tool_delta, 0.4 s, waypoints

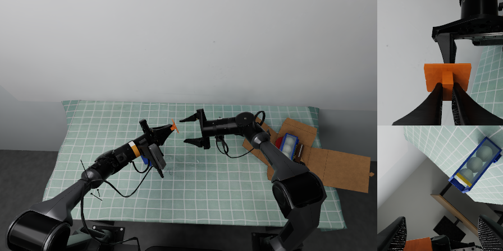R -9 683 368, -90 41 13, 20 66 -73, 70. L -65 640 353, 79 6 61, 36 75 -55, 9. Camera 911, 0 87 50, 100 0 0

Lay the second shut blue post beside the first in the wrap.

R517524555488500524509 L492495496507489471491
